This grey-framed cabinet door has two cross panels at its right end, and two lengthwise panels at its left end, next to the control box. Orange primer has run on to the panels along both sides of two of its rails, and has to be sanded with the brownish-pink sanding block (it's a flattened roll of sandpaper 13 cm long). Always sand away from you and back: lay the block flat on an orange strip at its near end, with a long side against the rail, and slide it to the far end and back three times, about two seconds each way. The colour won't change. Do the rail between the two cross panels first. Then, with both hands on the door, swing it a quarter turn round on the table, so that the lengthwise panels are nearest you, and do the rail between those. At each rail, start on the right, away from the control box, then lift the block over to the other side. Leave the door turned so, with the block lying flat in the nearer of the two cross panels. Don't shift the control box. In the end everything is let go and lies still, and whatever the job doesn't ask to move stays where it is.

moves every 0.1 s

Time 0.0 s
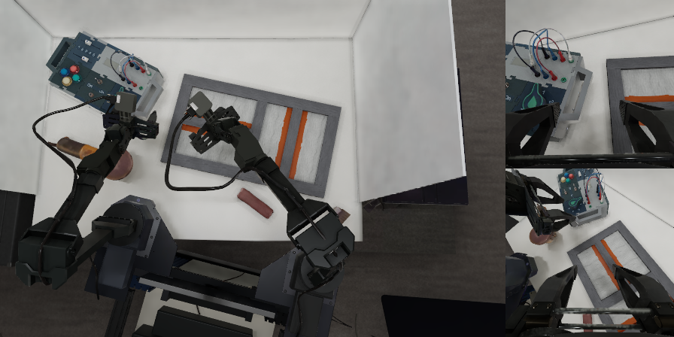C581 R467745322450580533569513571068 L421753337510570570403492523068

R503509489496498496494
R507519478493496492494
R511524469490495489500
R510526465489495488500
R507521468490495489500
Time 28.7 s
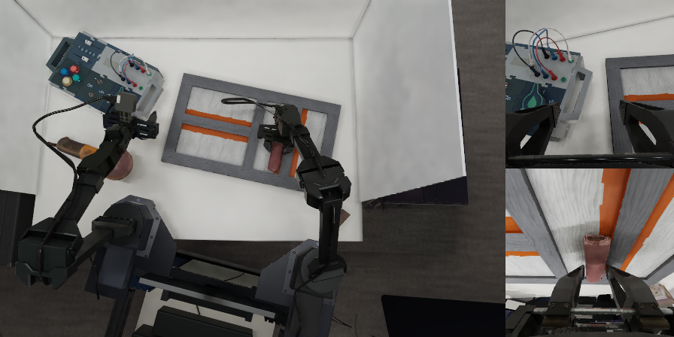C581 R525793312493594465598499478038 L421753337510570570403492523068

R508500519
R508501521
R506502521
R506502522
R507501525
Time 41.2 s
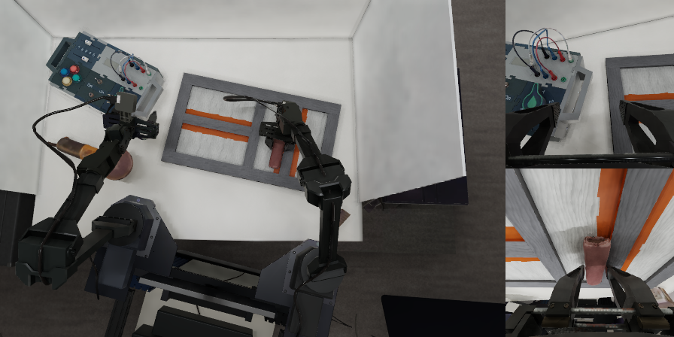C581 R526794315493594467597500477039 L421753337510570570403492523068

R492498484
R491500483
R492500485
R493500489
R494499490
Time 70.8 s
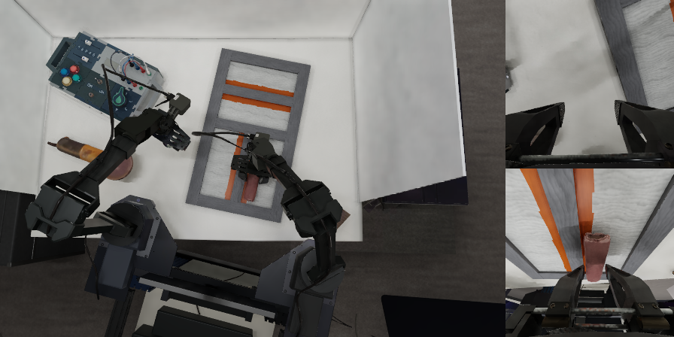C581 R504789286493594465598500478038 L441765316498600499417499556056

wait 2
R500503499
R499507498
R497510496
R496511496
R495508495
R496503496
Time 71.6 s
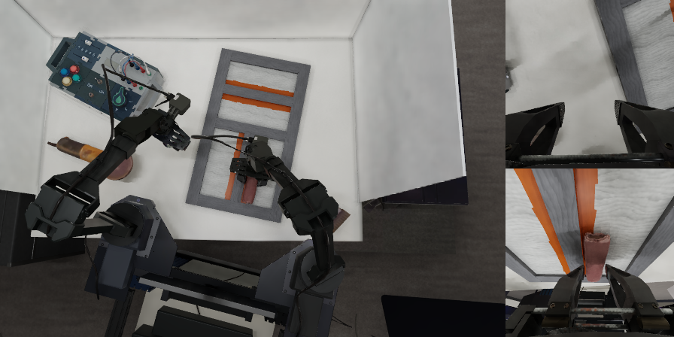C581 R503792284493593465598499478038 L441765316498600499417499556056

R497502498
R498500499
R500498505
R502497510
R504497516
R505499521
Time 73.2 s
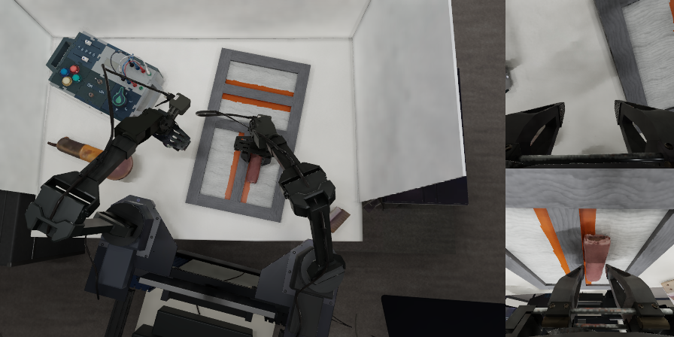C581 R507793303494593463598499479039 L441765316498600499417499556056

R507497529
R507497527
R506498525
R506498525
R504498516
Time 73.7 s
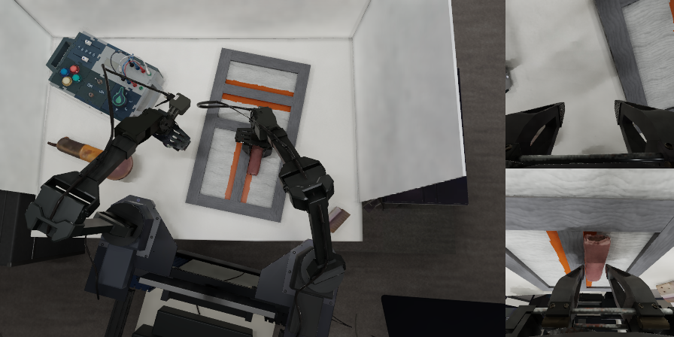C581 R507793309494593463598499480038 L441765316498600499417499556056

R501497507503501500490
R499498499503501500490
R497497494503501500490
R496496487
R494495481
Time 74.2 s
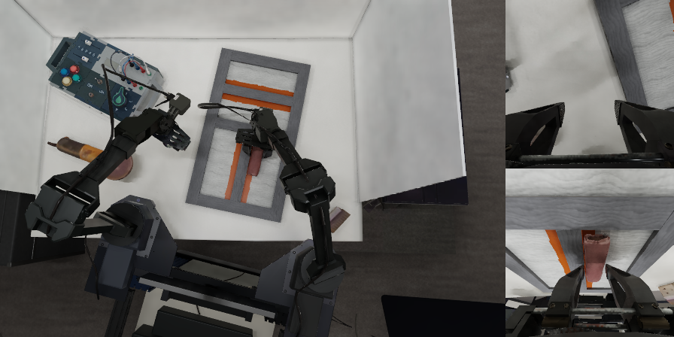C581 R508793308493594465598499479039 L441765316498600499417499556056

R492495476
R492494476
R491493477
R492494477
R492494477
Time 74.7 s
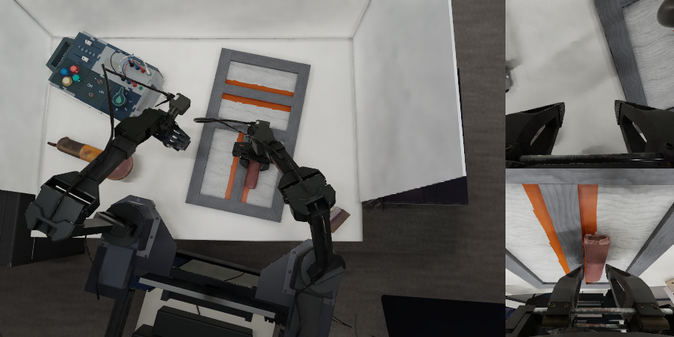C581 R505793296494593464598498479039 L441765316498600499417499556056

R493494478
R493493480
R493495480
R494496482
R494497483
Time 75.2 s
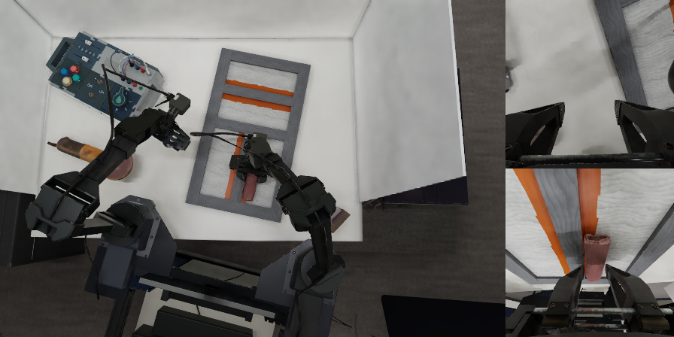C581 R503793286494593464598498479039 L441765316498600499417499556056

R495498483
R494497484
R497496495
R502496505
R505496512
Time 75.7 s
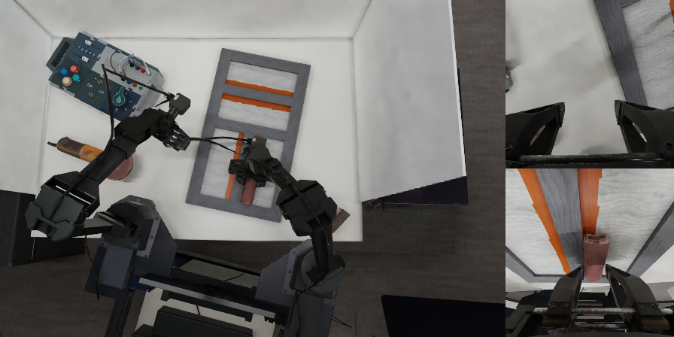C581 R502792284494594466598499479038 L441765316498600499417499556056

R507497518
R507500525
R507502530
R507502532
R507501533
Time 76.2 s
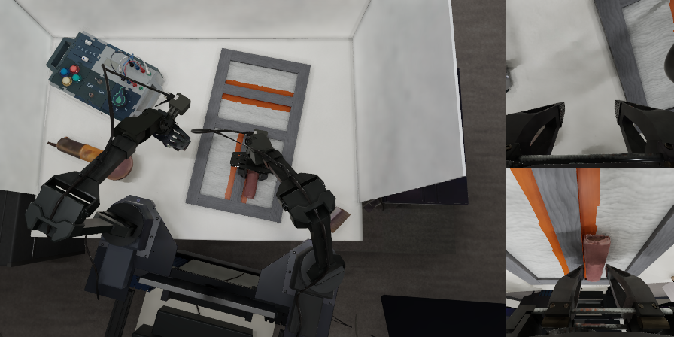C581 R504793290495592462598498481039 L441765316498600499417499556056

R508500538503502501490
R511498543504503501490
R512497544504502501490
R512497539503502501490
R508498526
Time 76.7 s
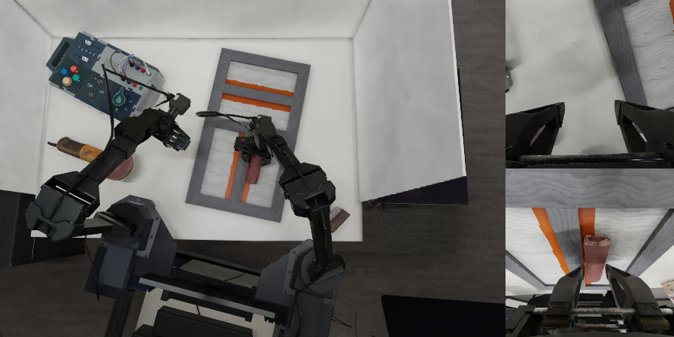C581 R507793303494593464598499479038 L441765316498600499417499556056

R505500521
R504499521
R505499523
R505498523504501501490
R507498523504501501490
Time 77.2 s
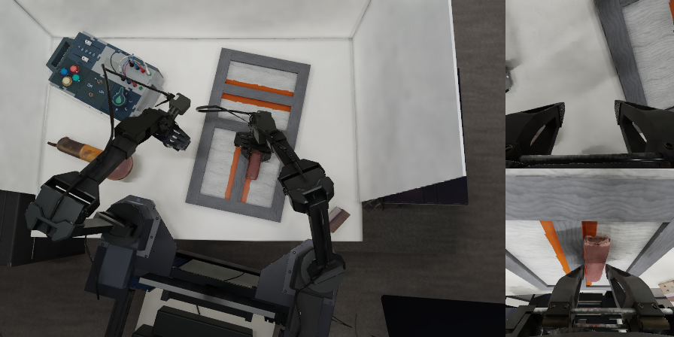C581 R507793306494592462598498480039 L441765316498600499417499556056

R507497522504501500490
R507496522503501500490
R508497521503501500490
R507497518503501501490
R505497514
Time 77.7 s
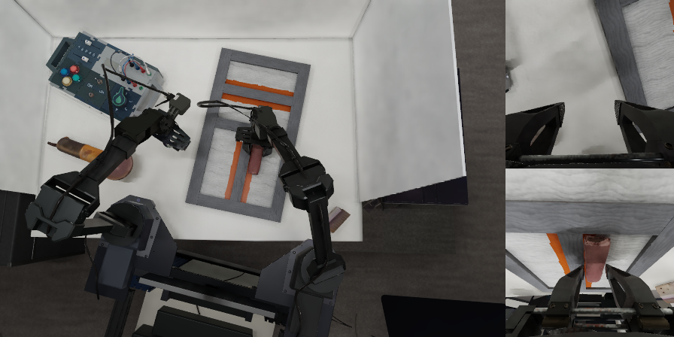C581 R508793310494593463598498480038 L441765316498600499417499556056

R505496513503502501490
R505497511
R505497511
R500500500500500500490
R500500500
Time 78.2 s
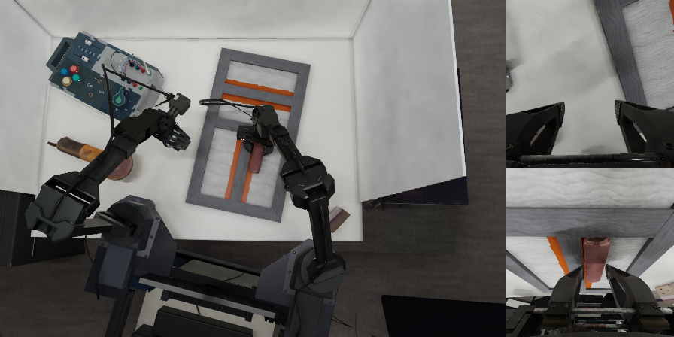C581 R509793311493593464598499479038 L441765316498600499417499556056

hold
hold
hold
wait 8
R497500495502501501490
R495500490503502501490
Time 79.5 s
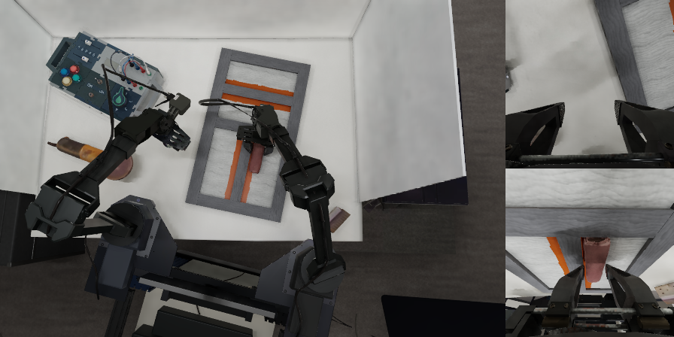C581 R509793311494593464598499480038 L441765316498600499417499556056

R493499485503501501490
R490498480
R490496476
R490496473
R492496474
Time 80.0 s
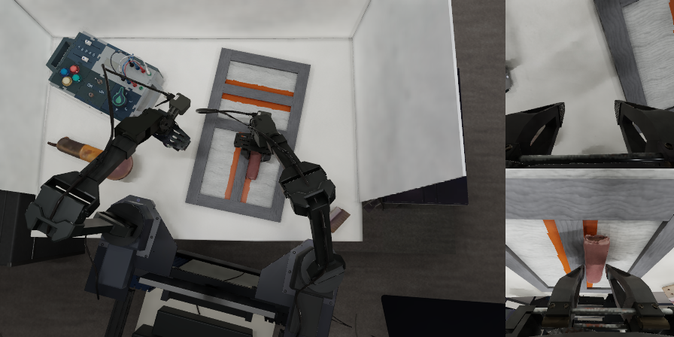C581 R506793305493594467598500479039 L441765316498600499417499556056

R494495475
R494496474
R494497474
R494497475
R494498474
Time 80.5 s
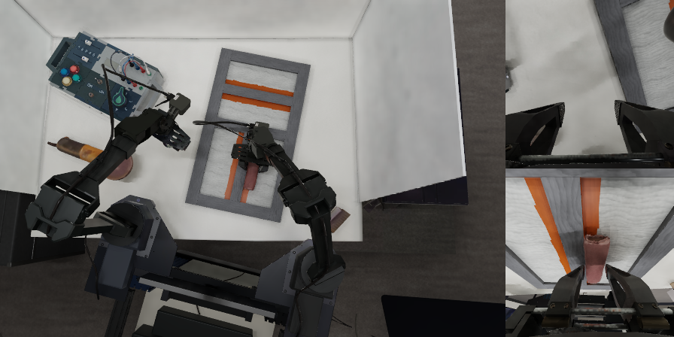C581 R504793296493594467598500479038 L441765316498600499417499556056

R494499473
R494499473
R494498473
R494498474
R495498476
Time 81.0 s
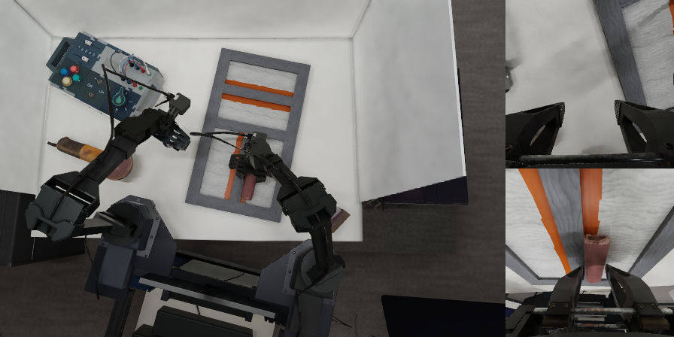C581 R502793287493594467598500479038 L441765316498600499417499556056

R496497478
R500497489
R503498499
R506499508
R509500515
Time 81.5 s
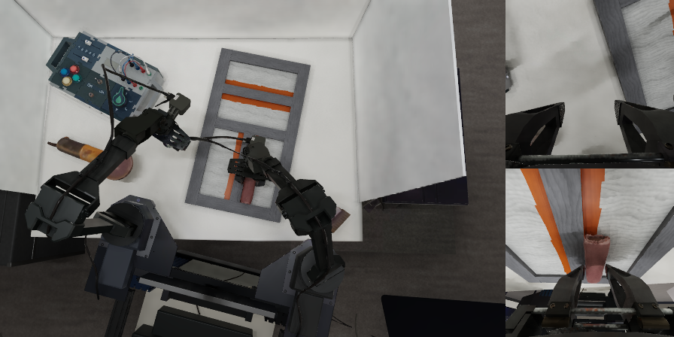C581 R502793285493594466598500480038 L441765316498600499417499556056

R510503520
R509504523
R509504523
R510504527
R512503533502502500490
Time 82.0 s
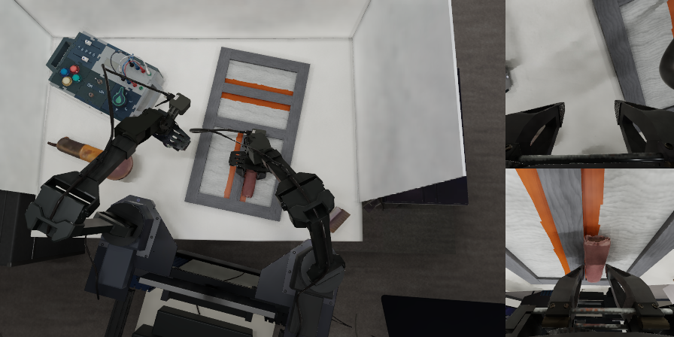C581 R502793291494593464598499481039 L441765316498600499417499556056

R513501537503503500490
R515501538503503500490
R516500537502503500490
R515499531
R512501527
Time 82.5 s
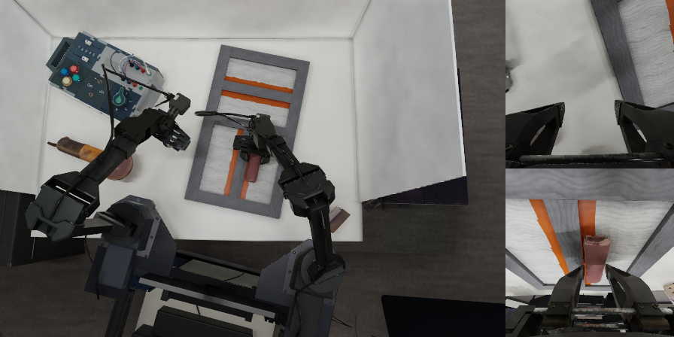C581 R506793304493594466598500480038 L441765316498600499417499556056

R509501525
R509500524
R510500524
R511500523
R509500511
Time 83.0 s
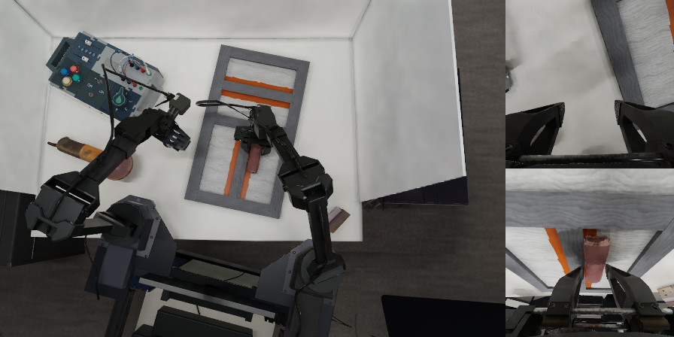C581 R507793311493593465598500480039 L441765316498600499417499556056

R504500500
R501500492
R499500487
R498498480
R496498474
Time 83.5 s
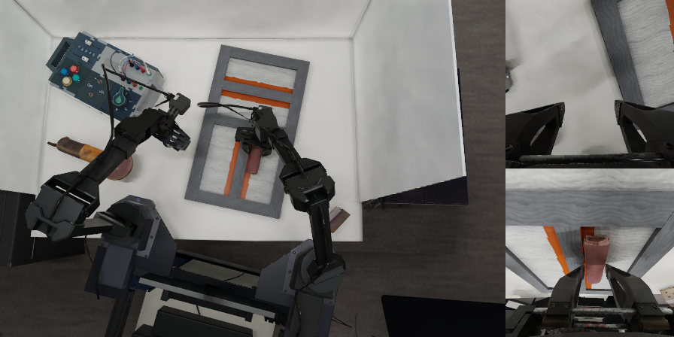C581 R507793309492594468598501479039 L441765316498600499417499556056

R494497471
R494498470
R494498471
R495500470
R495500470
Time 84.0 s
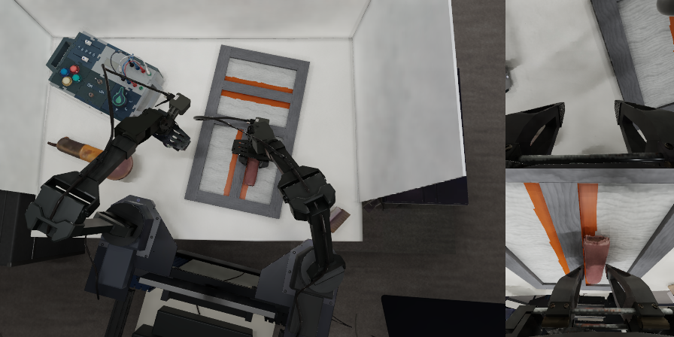C581 R504793299492594468598501479039 L441765316498600499417499556056

R495498469
R495498469
R495499470
R496501472
R496501473
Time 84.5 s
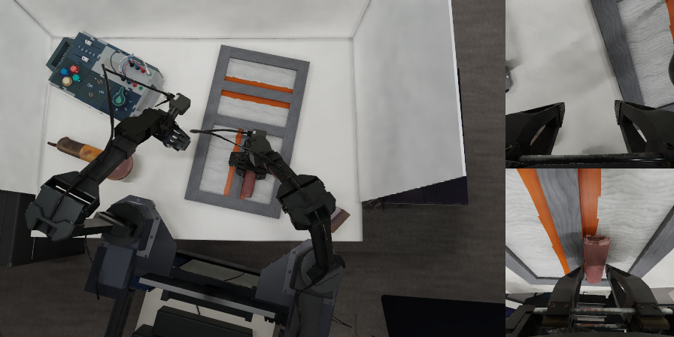C581 R502793290492594468598501479039 L441765316498600499417499556056

R497500474
R497498475
R503489487
R507480497
R493478505
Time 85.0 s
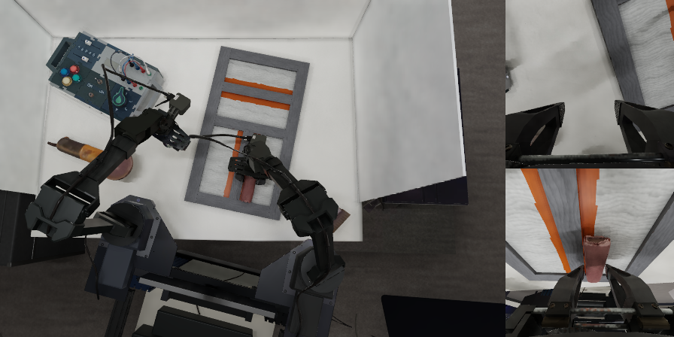C581 R502791286493594467598500479039 L441765316498600499417499556056

R479482510
R468487515
R474495509
R478500506
R480501505
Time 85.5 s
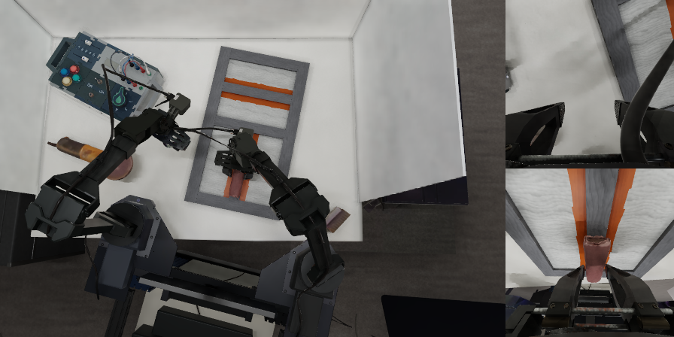C581 R491787290493594466598500480038 L441765316498600499417499556056

R481500505
R483501503
R486502502
R489503501
R491503501
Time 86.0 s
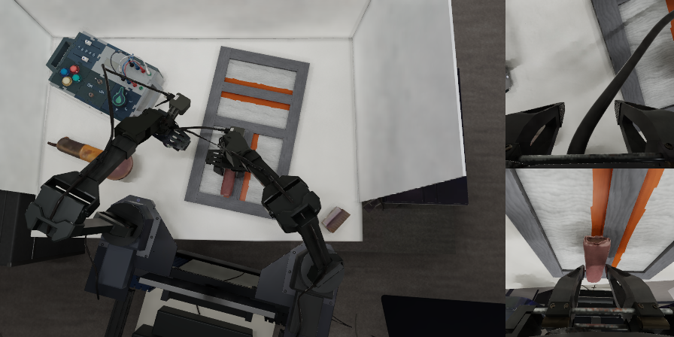C581 R484788291493594466598500480038 L441765316498600499417499556056

R492502501
R492502501
R491502501
R493503500
R496502500
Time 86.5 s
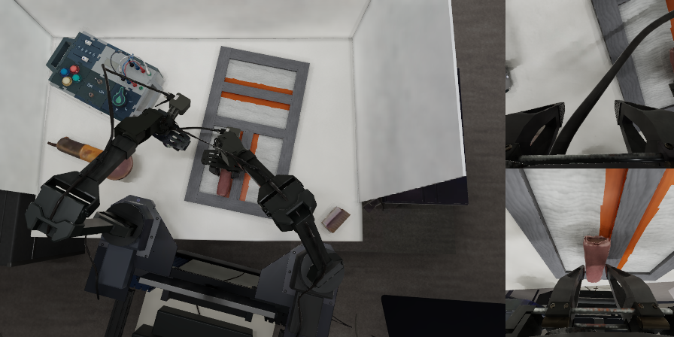C581 R481789291493594466598500480038 L441765316498600499417499556056

R499502500
R500502500
R500503500
R500500500500500500490
R500500500
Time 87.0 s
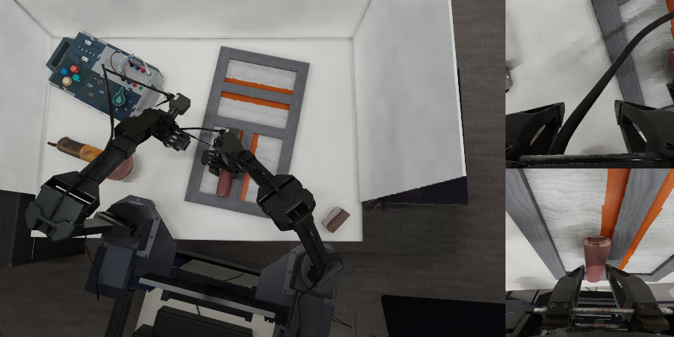C581 R481790291493594466598500480038 L441765316498600499417499556056

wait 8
R500502500
R500506500
R501509498500501500490
R502509497
R504507495
R506506493
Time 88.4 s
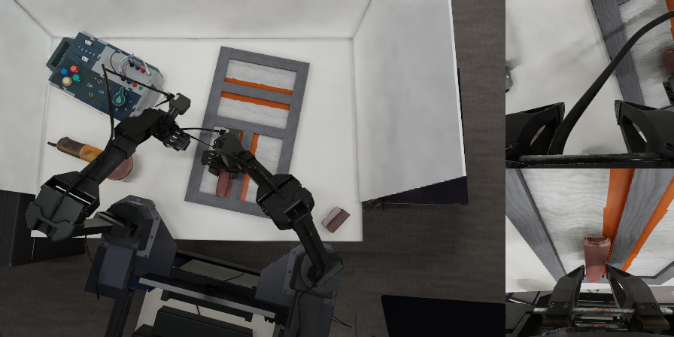C581 R480792291492594467598501479038 L441765316498600499417499556056

R506506493
R505504495
R506503500
R508501505
R511502511
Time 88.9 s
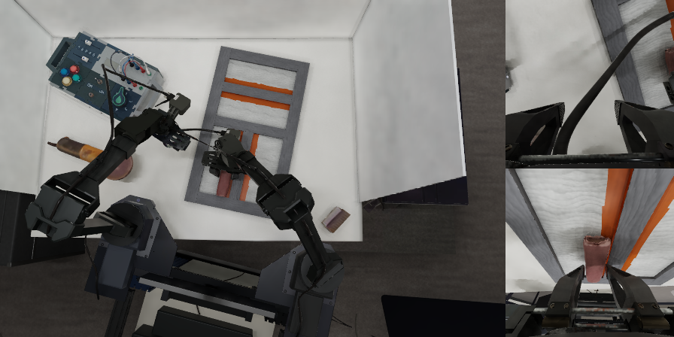C581 R481793291492594466598500479038 L441765316498600499417499556056

R513502516
R512503520
R510504521
R509504521
R510505523
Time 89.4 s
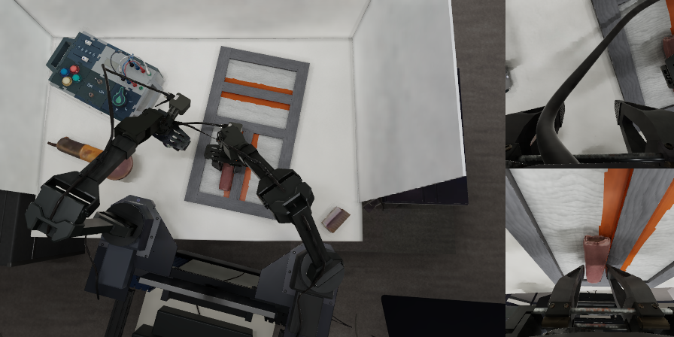C581 R483793297493593465598500480039 L441765316498600499417499556056

R511504527
R513504531
R515503533502503499490
R517502533502503499490
R517501532
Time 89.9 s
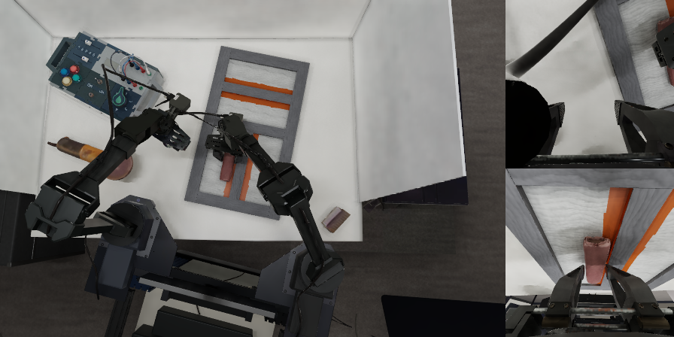C581 R484793304493593465598500480039 L441765316498600499417499556056

R516500531
R514500528
R512500524
R510502520
R510502520
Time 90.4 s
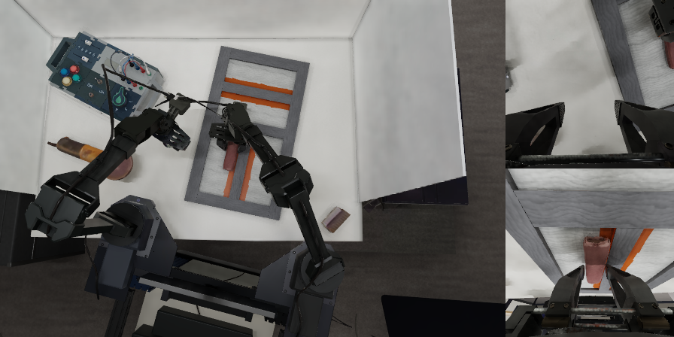C581 R486793314493594465598499479039 L441765316498600499417499556056

R506502510
R503501502
R501501495
R498501489
R497500483
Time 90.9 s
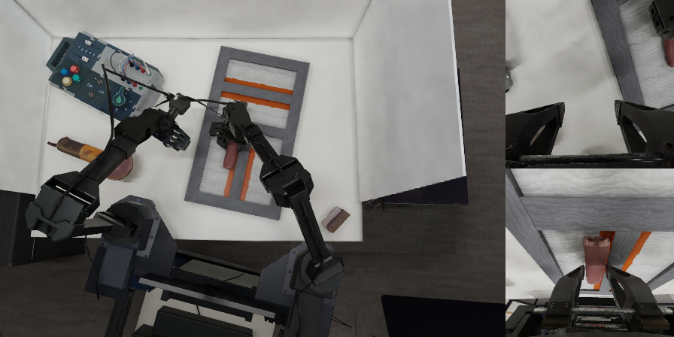C581 R487793315492594467598500478038 L441765316498600499417499556056

R496499477
R493498471
R491498468
R492497468
R493496469
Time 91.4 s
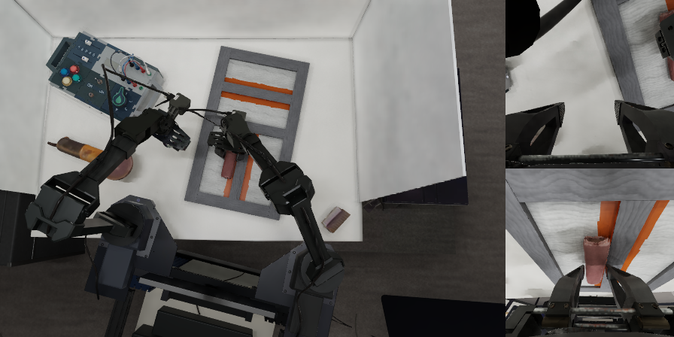C581 R485793305492594467597500477039 L441765316498600499417499556056

R493496470
R493494472
R494494473
R495494475
R496494478
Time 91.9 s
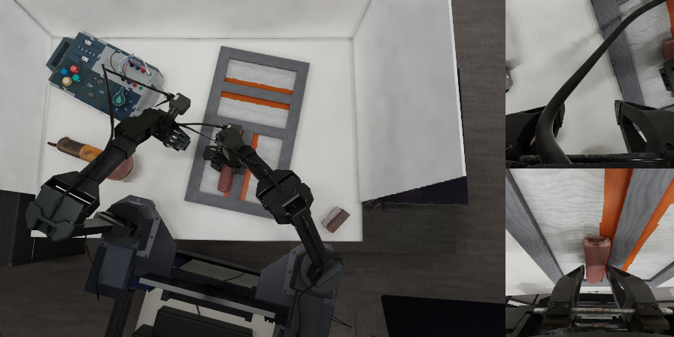C581 R482793294493594466598499479038 L441765316498600499417499556056

R497494480
R498497480
R498498481
R501498492
R503498499
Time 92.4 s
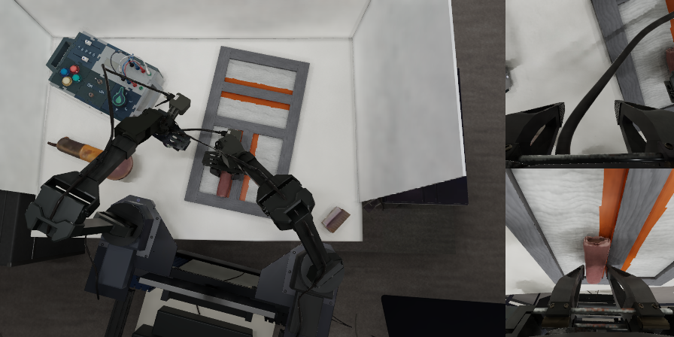C581 R481793291492594468597500477038 L441765316498600499417499556056

R507498506
R510500511
R511503519
R511505524
R510504526
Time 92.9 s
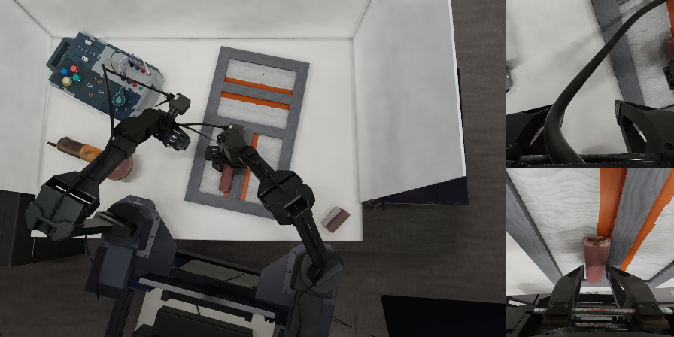C581 R483793295493594467598500478038 L441765316498600499417499556056

R510505526
R510503528
R512503531
R514501535
R515501533
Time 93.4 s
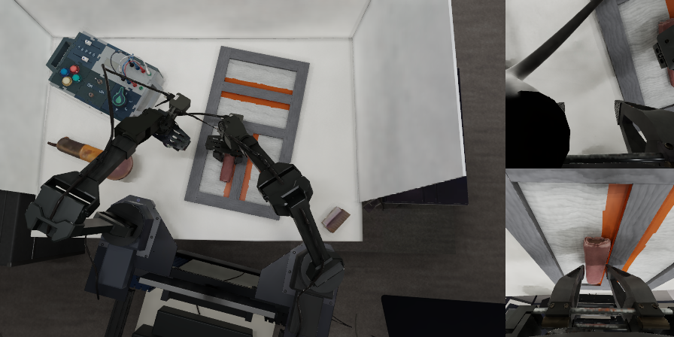C581 R484794305493594465598500479039 L441765316498600499417499556056

R514501525
R512500521
R510500518
R509500517
R508500515
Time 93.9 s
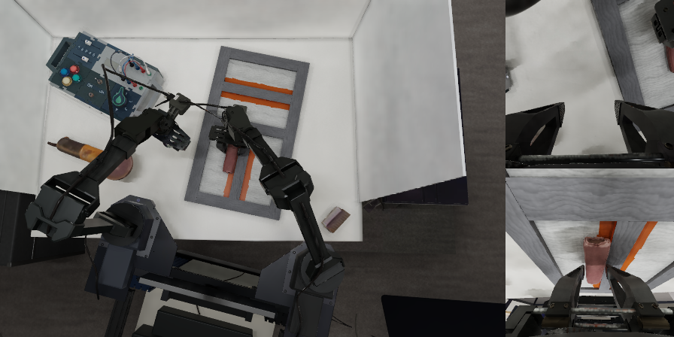C581 R486794311493594466598499479038 L441765316498600499417499556056

R508500513
R508500513
R508500514
R508501514
R508501511
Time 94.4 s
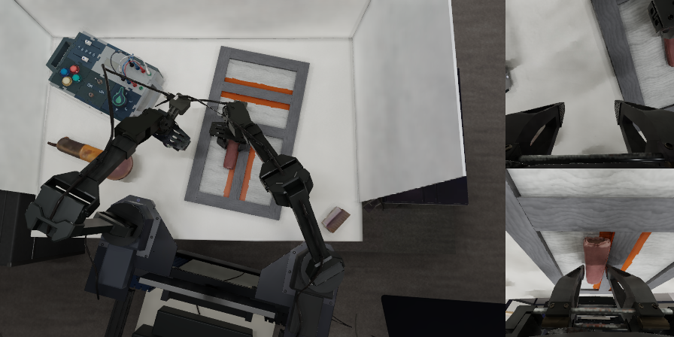C581 R487794315493594465598499479038 L441765316498600499417499556056

R508500508
R508500507
R507500507
R507501506
R500500500500500500490
R500500500
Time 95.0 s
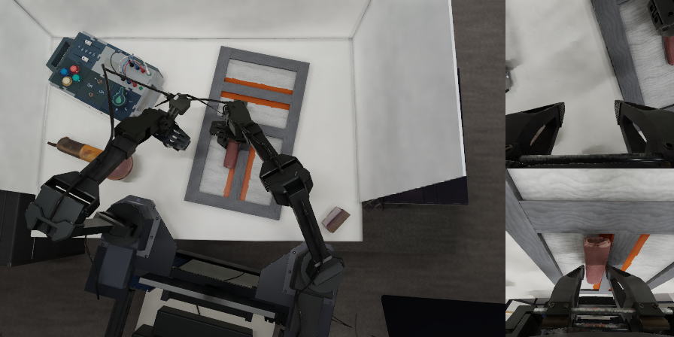C581 R487794316493594465598499479038 L441765316498600499417499556056

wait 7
R498500496
R497500490
R496500485
R495500480
R493499475
R491499471
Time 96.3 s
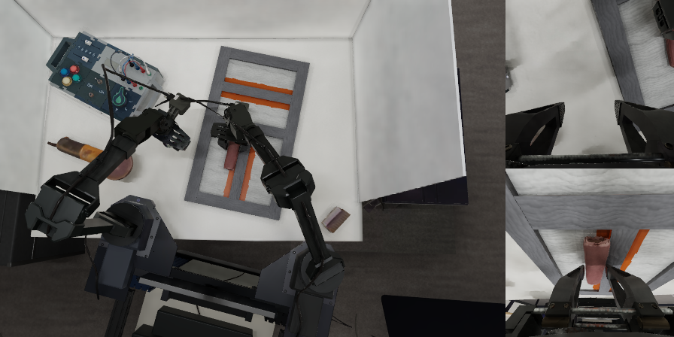C581 R487794313492594468597500477039 L441765316498600499417499556056

R489498468
R489498467
R489497467
R489498467
R489499467
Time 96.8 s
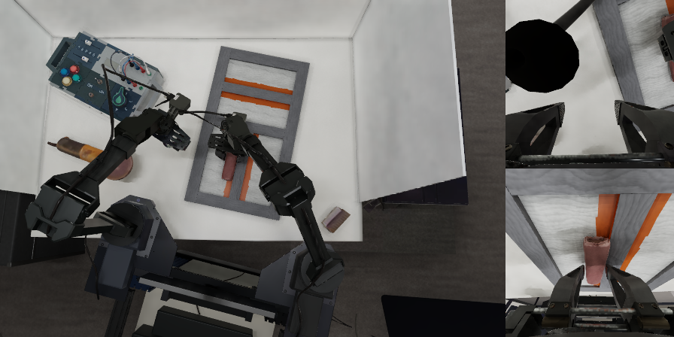C581 R485794304493594467597500477039 L441765316498600499417499556056

R489499467
R489500467
R490500467
R491501468
R491500468
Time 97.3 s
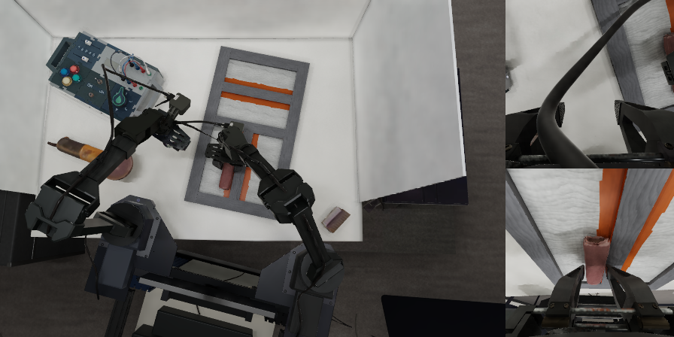C581 R483794297492594468597501477039 L441765316498600499417499556056

R491500469
R492500470
R496500481
R501499492
R505499499
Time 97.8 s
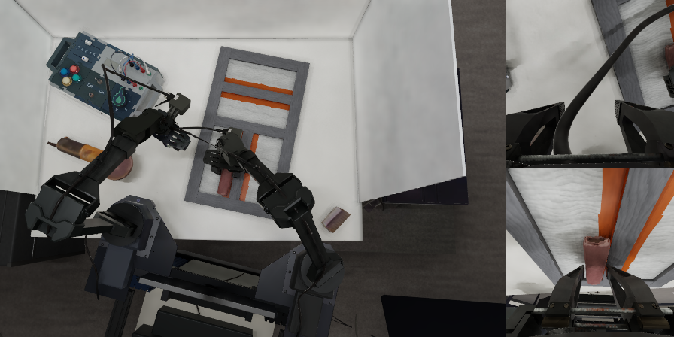C581 R482794292492594467598500478038 L441765316498600499417499556056

R508499506
R507500514
R507502517
R506503519
R506504519
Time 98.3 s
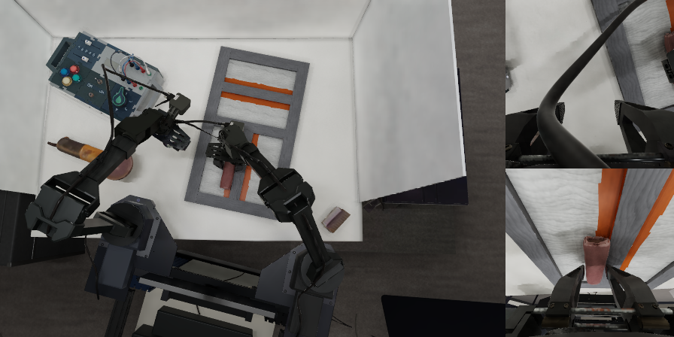C581 R484794298493594466598500479039 L441765316498600499417499556056

R507504521
R507504522
R509504525
R510504527
R511503528
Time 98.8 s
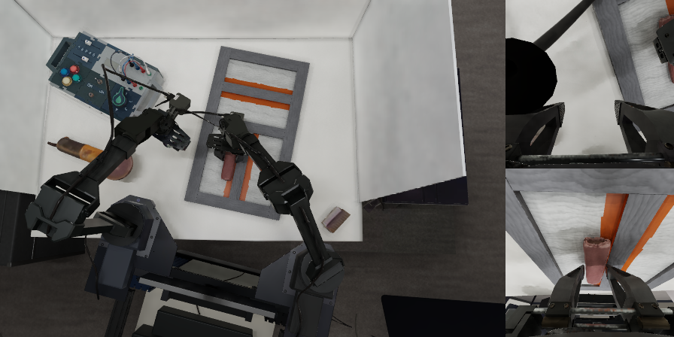C581 R485794306493593465598500480039 L441765316498600499417499556056

R513503529
R513502527
R512501524
R511501523
R509502520
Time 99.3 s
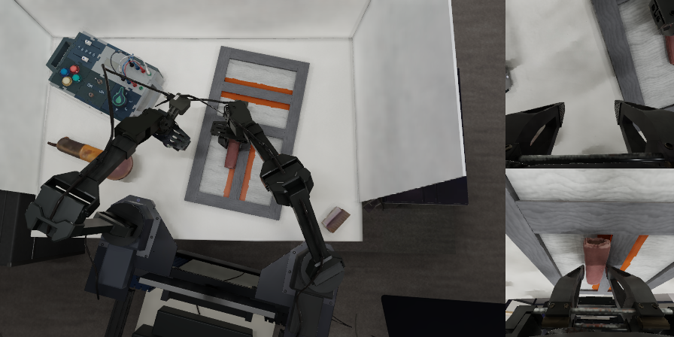C581 R488794316493594465598499479039 L441765316498600499417499556056

R503501507
R498501497
R495501489
R492501484
R492500478
